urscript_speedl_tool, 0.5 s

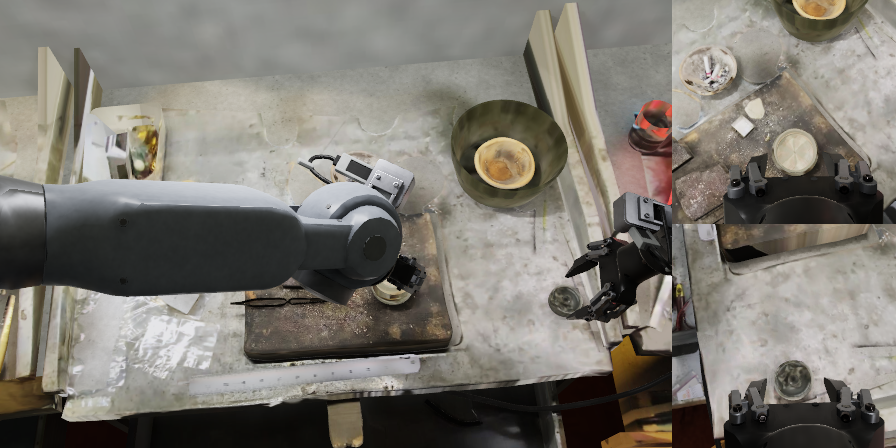R 312 839 338, -32 95 5, 15 0 99, 66. L 46 757 348, 19 93 31, 86 -1 -51, 64. Camera 864, -3 87 48, 100 4 0

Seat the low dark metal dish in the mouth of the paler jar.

speedl(in_tool([0.000, 0.001, 0.001, 0.00, -0.01, 0.00]), a=5) # right
rq_move(255) # right
speedl(in_tool([-0.003, -0.001, -0.023, 0.00, 0.00, 0.00]), a=5) # left
rq_move(74) # left
